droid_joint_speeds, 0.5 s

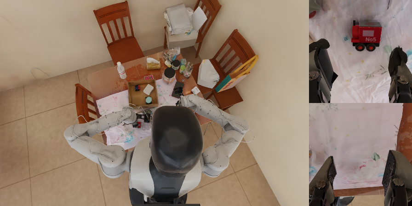R joints -17 -42 10 -107 -18 43 72, 425 -164 131, 26 7 -96, 29 -96 1, 65. L joints 29 -30 -7 -121 37 -30 -63, 276 180 83, 0 -20 -98, -100 4 0, 72. Camera 35 58 1255, 33 -1 -94, 1 -100 1

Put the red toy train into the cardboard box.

[0.00, 0.00, 0.00, 0.00, 0.00, 0.00, 0.00, 0.45, 0.05, -0.02, 0.03, 0.03, 0.09, -0.01, 0.06, 0.41]
